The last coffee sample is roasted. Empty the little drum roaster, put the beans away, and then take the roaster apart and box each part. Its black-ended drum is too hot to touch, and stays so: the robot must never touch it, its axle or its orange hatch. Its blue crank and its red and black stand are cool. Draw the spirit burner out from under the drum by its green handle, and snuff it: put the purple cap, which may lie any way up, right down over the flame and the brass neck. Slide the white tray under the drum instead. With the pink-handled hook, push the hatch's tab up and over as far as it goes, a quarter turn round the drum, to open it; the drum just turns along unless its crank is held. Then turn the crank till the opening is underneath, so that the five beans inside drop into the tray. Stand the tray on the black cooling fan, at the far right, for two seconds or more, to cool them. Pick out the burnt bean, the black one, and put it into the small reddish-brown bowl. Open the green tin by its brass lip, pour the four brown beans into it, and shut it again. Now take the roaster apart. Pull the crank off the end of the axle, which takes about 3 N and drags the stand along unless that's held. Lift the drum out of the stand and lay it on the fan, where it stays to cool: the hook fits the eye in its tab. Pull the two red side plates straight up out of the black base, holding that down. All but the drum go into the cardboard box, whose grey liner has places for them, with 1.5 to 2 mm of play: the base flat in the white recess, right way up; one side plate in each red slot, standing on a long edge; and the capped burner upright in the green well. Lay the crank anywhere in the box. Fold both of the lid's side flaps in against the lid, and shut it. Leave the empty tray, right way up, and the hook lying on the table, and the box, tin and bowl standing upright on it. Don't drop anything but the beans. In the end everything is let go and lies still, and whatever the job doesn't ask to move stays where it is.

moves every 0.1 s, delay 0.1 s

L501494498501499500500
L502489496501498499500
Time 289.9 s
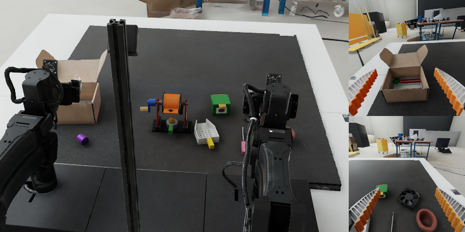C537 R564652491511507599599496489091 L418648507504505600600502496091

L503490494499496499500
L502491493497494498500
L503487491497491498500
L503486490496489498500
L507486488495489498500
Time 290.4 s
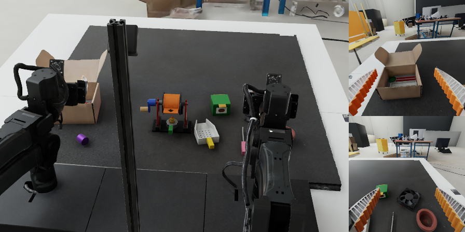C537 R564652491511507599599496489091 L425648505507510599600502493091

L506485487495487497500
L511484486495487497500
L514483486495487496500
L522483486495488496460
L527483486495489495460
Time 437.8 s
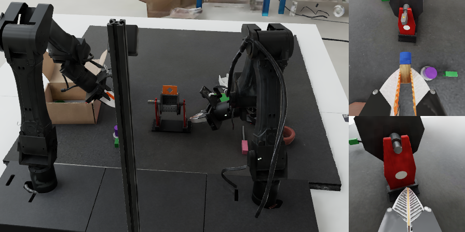C537 R514692515417548529531498595000 L454681513570572507512497401015

R540470489495531496538 L458499458504478481490
R547486481490542495524 L469519461509480483490
R551490482489547494500 L476528471514482486490
R549496477488548493500 L487530482514488490490
R546500472486548492500 L492527491513492493490
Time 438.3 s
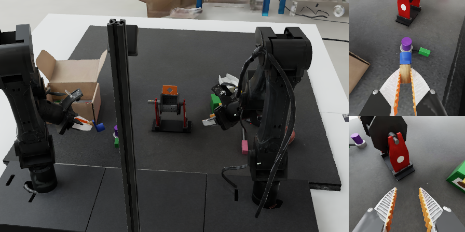C537 R527688504439561551567505574038 L438691492574560530544490411015

R548505465484549492500 L497519501511497496490
R550510461482550492500 L499515504509499497490
R552510461483550491500 L500507507507500498490
R552510460484549491500 L501503505505500497490
R545502467489543493500 L502500505504501497490
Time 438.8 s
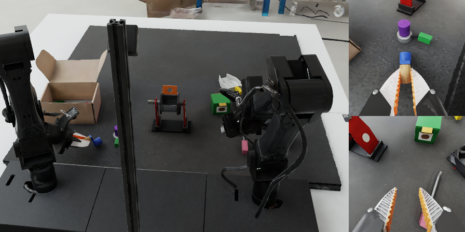C537 R542690492479576561596505527038 L437698491573558536548494412015

R539495475493537494500 L503499503502501497490
R525501478493525497500 L503498502502501496490
R513508478492515500500 L503498502502501496490
R506505487496509501500 L503498502502501496514
R504500493499505501500 L503498502502501496514
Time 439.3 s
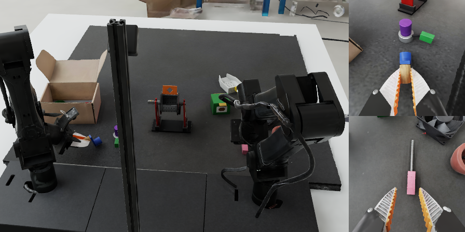C537 R550693484498584554600502499038 L437698491574557536547494412016

R503498498502504501500 L502497502502501497512
R504497499502503500500 L501497502
R503496500503503500500 L501498502
R503496500503503500500
R503496501503502500500
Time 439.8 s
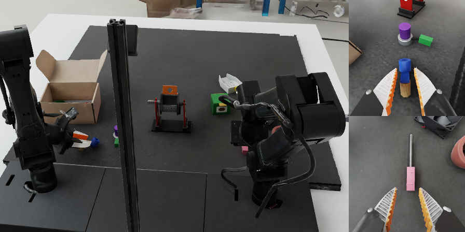C537 R551693483499584554600503497038 L438698491576554537547495412028

R502497501
hold
hold
hold
hold
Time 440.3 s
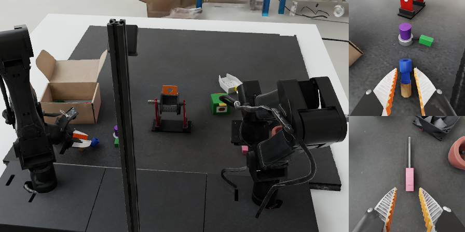C537 R551693483499584555600503497038 L438698491576554537547495412028

R502506503 L498496501
R504513505 L497492502
R503516513502499501500 L496487499
R501513523506498502500 L496483496498501500500
R498507530509497503500 L496478490496501499500
R497502534511497503500 L497475484494501498500
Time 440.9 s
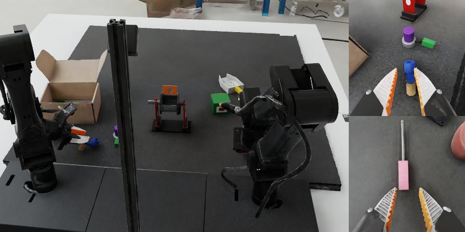C537 R554701482502587549600501493038 L436693493575554538547497412028

R496498530509498502500 L498473482494501497500
R496498523506498501500 L499471481494501497500
R500500500500500500500 L500500500500500500500
R500500500 L500500500
R500495493 L501504500
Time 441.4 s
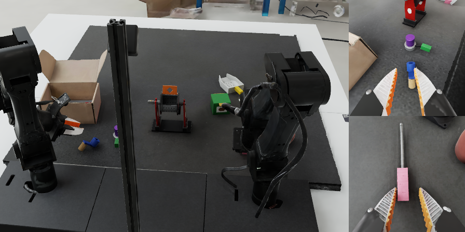C537 R554702485502586551600502493038 L433688492574555538548497412028

R501490493 L501498498
R500492495 L501498498
R500498496497500500500 L501498498
R500501497496500500500 L501498498
L502498498
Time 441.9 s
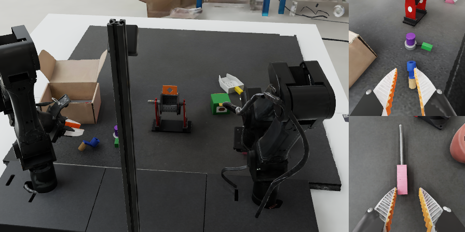C537 R554700483502586551600502493038 L433688493574555538548497412028

R499498502 L502499498
R499497504 L502500497
R499497505 L502501497
R499496506 L501501497
R499496506 L501500498
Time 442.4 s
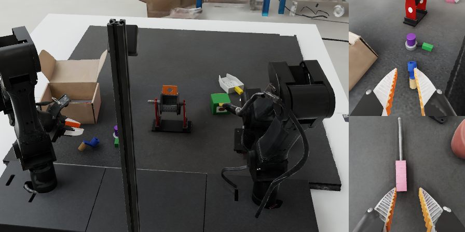C537 R554701482502587549600501493038 L433687493574555539548498412028

R499497504 L501500498
L502500498
L501500498
hold
hold
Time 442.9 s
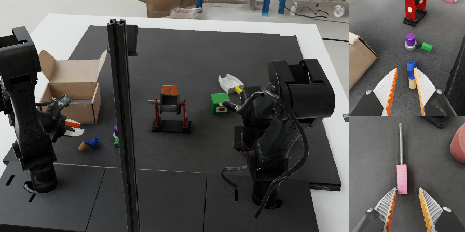C537 R554700483502587550600502493038 L433687492574555539548498412028

hold
hold
hold
R499495508503499500500
R498490515506499501500
R497486521508498501500
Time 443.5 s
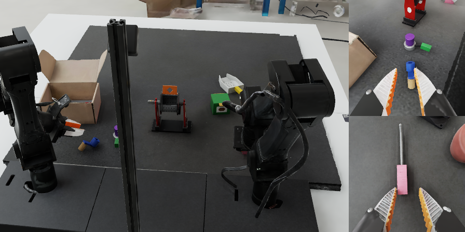C537 R554699484502586550600502493038 L434687492574555538547497412028

R496483525509498501500
R495491517506497501500
R496498508502497501500
R497502502501497501500
R497500503501497501500
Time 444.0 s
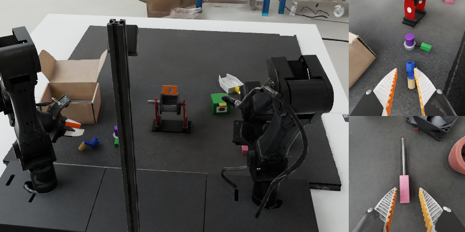C537 R554698487502585552600502493038 L434687492574555538547497412028

R497499503502497500500
R497499504502497500500
R498499504502498500500
R498498504502498500500
R498498504503498500500
R498498504503498500500
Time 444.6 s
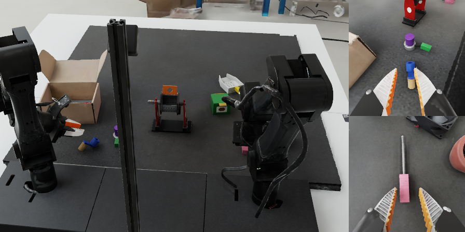C537 R554698487502586552600502493038 L434687492574555538547497412028

R498498503
hold
hold
hold
R500501498
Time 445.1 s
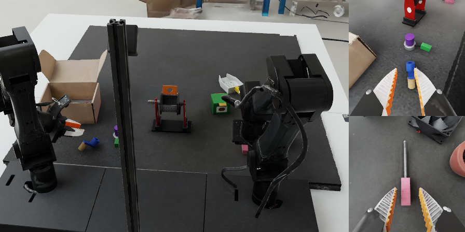C537 R553697489501584554600502494038 L434687492574555538547497412028

R500501498
R500501498
R500501498
R501501498
R501502497
R501502497
R501502498
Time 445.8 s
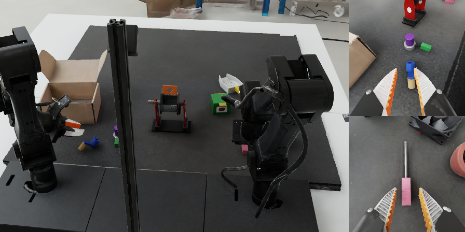C537 R553697488501584554600502495038 L434687492574555538547497412028

hold
hold
R498505501500499501500
R495508502501498501500
R494511503502498501500
R495511504502498501500
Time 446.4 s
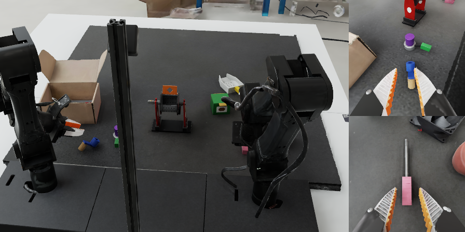C537 R552699488500584554600503496038 L434687492574555538547497412028

R497507506502499501500
R499504507500500500500
R500502506
R500501504
R500499505
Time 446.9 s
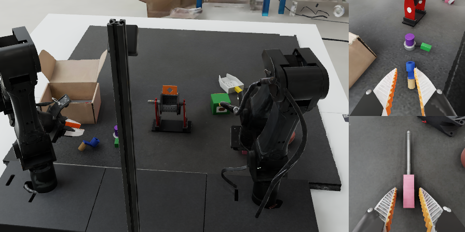C537 R552702488499585553600503496038 L434687492574555538547497412028

R500498506
R500498506
R500499505
R500498505
R500497506
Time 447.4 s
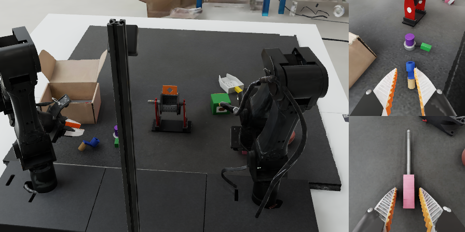C537 R552702488499585553600503497038 L434687492574555538547497412028

R500497505
R500497505
R500497504
R500498502
hold
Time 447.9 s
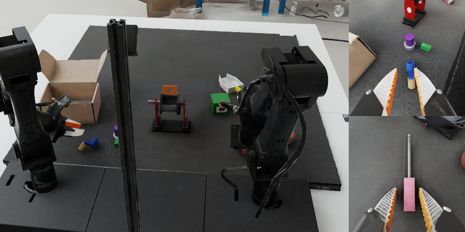C537 R552701489499584554600503497038 L434687492574555538547497412028

hold
hold
R500500500500500500462
R500500500500500500462
R500500499500500500484
R500500499500500500485
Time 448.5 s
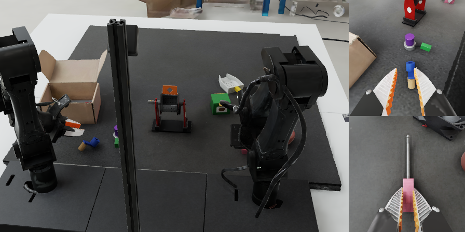C537 R552701490499584554600503497016 L434687492574555538547497412028

R500500499500500500485
R500492502501500500490
R499483505
R499477499500502500490
R499477491497504499490
R494483471491507498490
R491487457487511497490
R485486453488512497490
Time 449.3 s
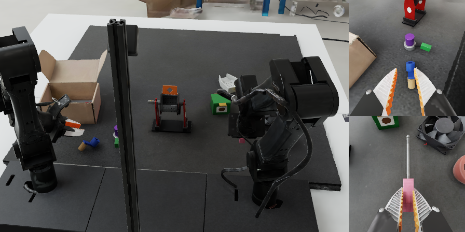C537 R546690489497583556600504498016 L434687492574555538547497412028

R483485453490514496490
R479484458490513495490
R477483463491514495490
R470477473492514495490
R463473480492512495490
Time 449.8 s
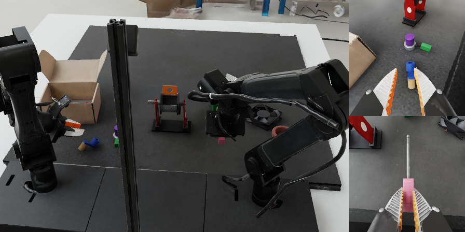C537 R527681477495587549600506499016 L434687492574555538547497412028

R455471490491510495490
R451471497490508495490
R457472510491506495490
R465477518491504494490
R478485519492504493490
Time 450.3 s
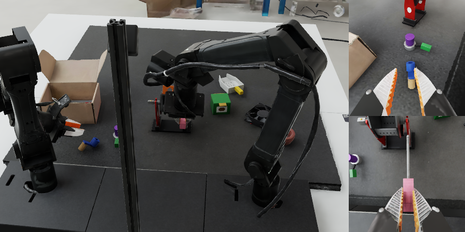C537 R500667481494591541600508497016 L434687492574555538547497412028

R486491518492503492490
R495498519494502493490
R499502521496502495490
R505508515497501496490
R506513509496500496490
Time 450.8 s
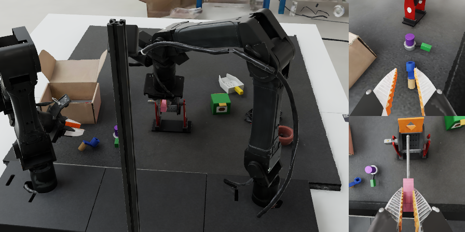C537 R492664491495592539600508494016 L434687492574555538547497412028

R506512503497499496490
R506510501497500496490
R505507501498500497490
R506507501499501497490
R506507502499501497490
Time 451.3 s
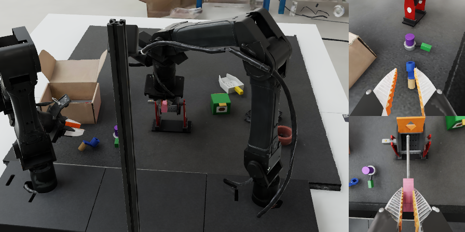C537 R492665491495593537600507496016 L434687492574555538547497412028

R506506502499501497490
R506506501499501497490
R505504500
R504503500
R504502499
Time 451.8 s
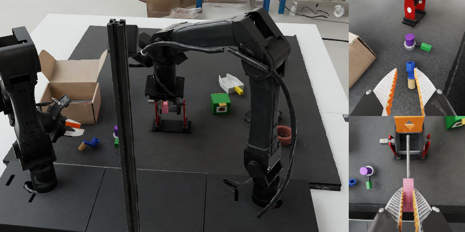C537 R493666492497593536600505495016 L434687492574555538547497412028

R503502499
R503502499
R503502499
R503502499
R503501500
R502501500
R502501500
R501501499
R501501499
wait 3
R503505504503500498490
R505509509506500496490
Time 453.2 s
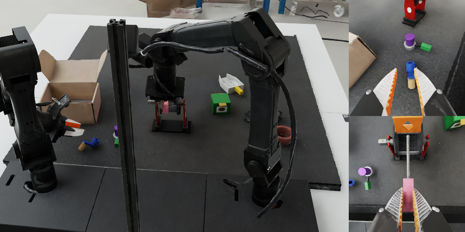C537 R493667492498593536600504495016 L434687492574555538547497412028

R502507509505500497490
R496501509504499500490
R493496508503499502490
R493494506503499502490
R493495506503499502490
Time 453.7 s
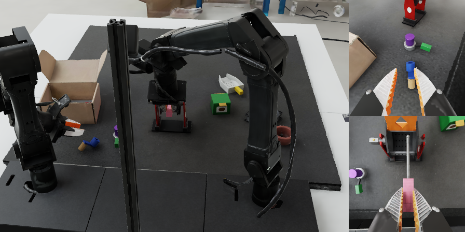C537 R495670492503592538600499495016 L434687492574555538547497412028

R493495506503499503490
R493494506503499503490
R493494505502499503490
R494495504502499502490
R495495504
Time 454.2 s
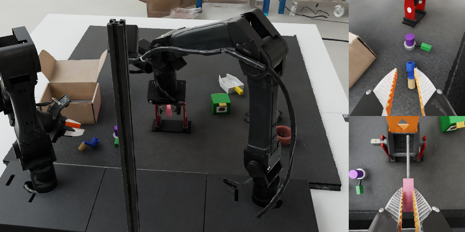C537 R495670493502592539600499496016 L434687492574555538547497412028

R496495503
R496495503
R497496502
R498497502
hold
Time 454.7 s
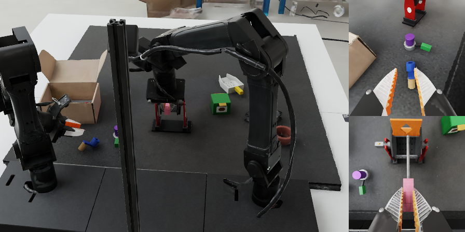C537 R494669494501592540600501496016 L434687492574555538547497412028

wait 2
R499500502
R498500504501500500490
R499500504
R500502502
R501502501
R501502501
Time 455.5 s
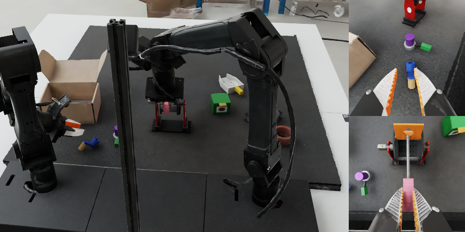C537 R493668495500591541600501496016 L434687492574555538547497412028

R501502501
R501502501
R501502501
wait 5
R502501496495500500490
R503500494491499501490
R502496501492500503490
R500493505495500504490
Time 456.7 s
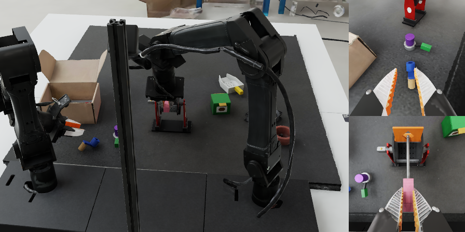C537 R493668497499592540600503495016 L434687492574555538547497412028

R500496501496499502490
R500500495495498500490
R500502494494498500490
R501501496494498500490
R502499500495499500490
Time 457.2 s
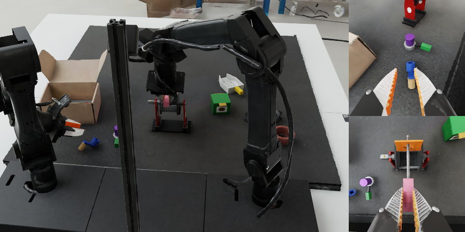C537 R493666500498592540600505495016 L434687492574555538547497412028

R502499502495499500490
R501500498495499499490
R502502494495498499490
R501502491495498499490
R501501490495498500490
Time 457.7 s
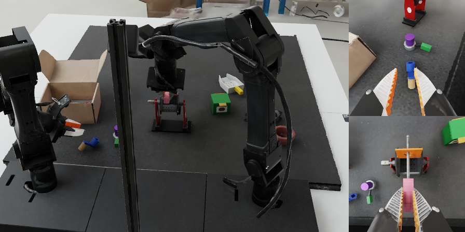C537 R493666503498591540600505494016 L434687492574555538547497412028

R501501491495499500490
R501501491495499500490
R501501492496499500490
R501501494497499500490
R501500496
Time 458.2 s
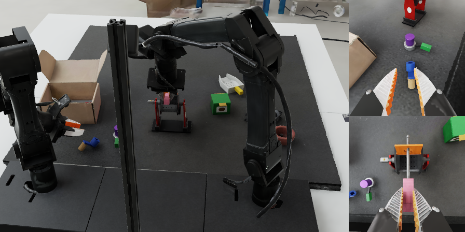C537 R494666502498593537600505495016 L434687492574555538547497412028

R501500497
R500499499
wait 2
R498488493502500502490
R496477486503500503490
R498471486503501503490
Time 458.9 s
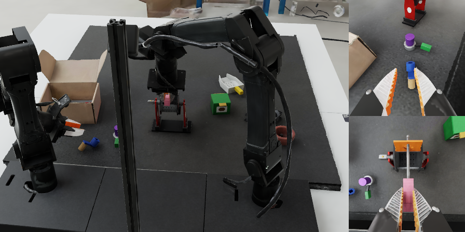C537 R494666500498593535600504496016 L434687492574555538547497412028

R499467488503501503490
R502464492503502502490
R503462495503502501490
R509452499504502502490
R516445503505502502490
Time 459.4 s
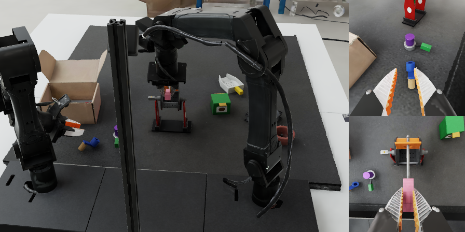C537 R494656497498594534600503497016 L434687492574555538547497412028

R527456507507501502490
R535469511508500502490
R545483511509499501490
R549493509508498501490
R550498508508497501490
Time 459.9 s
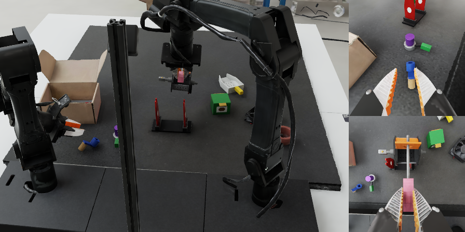C537 R509646498499593537600504495016 L434687492574555538547497412028

R547495513510496503490
R545493516513495504490
R544492519514495504490
R543493520515495503490
R542494522516494502490
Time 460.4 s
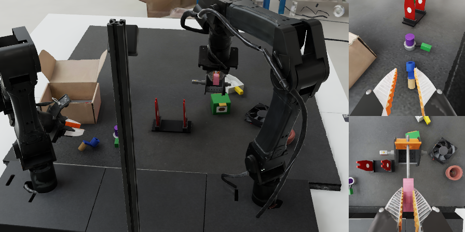C537 R532647499499591540600504494016 L434687492574555538547497412028

R542500524516494501490
R542503526517494501490
R540508528518494501490
R539510529520494500490
R536518530519493500490
